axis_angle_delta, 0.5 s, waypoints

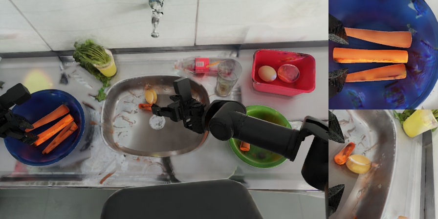R 489 35 90, 55 50 -67, 45 -85 -27, 76. L 359 494 185, -1 -10 -100, -81 -58 7, 46. Camera 134 -6 958, 34 3 -94, -5 -100 -5

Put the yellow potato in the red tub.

right position: 0.8 1.1 -1.0; rotation: 0.43 -0.58 0.69 0.2; gripper: 7.7
left position: 0.2 0.1 3.3; rotation: -0.36 -0.91 0.22 0.4; gripper: 4.6
